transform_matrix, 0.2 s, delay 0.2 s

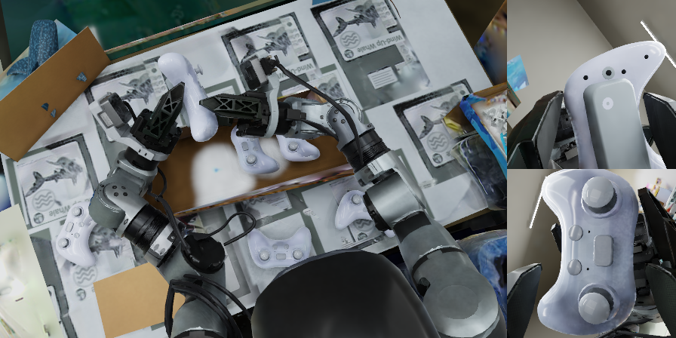R 350 55 271, 22 89 40, 34 32 -88, 74. L 383 66 287, 45 -70 56, -63 20 75, 61. Camera 113 56 771, 26 -9 -96, -30 -95 0
right matrix: 0.914 0.344 0.216 0.350 -0.330 0.317 0.889 0.055 0.238 -0.884 0.404 0.271; gripper: 0.074
left matrix: 0.636 -0.629 0.447 0.383 0.688 0.198 -0.698 0.066 0.351 0.752 0.559 0.287; gripper: 0.061

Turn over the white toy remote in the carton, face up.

right matrix: 0.913 0.342 0.221 0.352 -0.331 0.310 0.891 0.061 0.237 -0.887 0.396 0.271; gripper: 0.033
left matrix: 0.635 -0.630 0.446 0.382 0.688 0.198 -0.698 0.066 0.352 0.750 0.560 0.287; gripper: 0.021
